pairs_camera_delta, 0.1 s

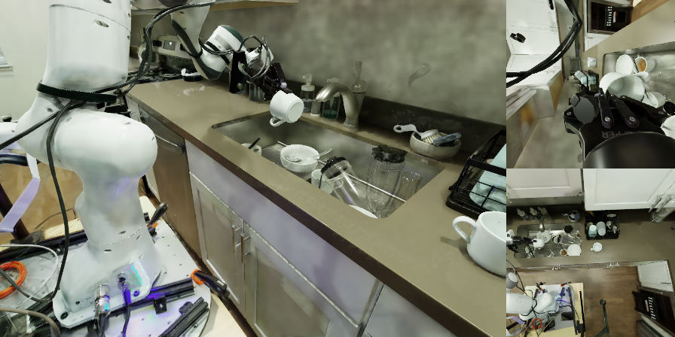R 103 -233 757, 58 60 -54, -16 74 65, 7. Camera 354, 0 -86 -50

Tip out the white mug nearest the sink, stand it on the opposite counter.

position x=+5 y=-9 z=+7 rotation rx=-7.4 ry=+2.1 rz=-5.7 grip=-7
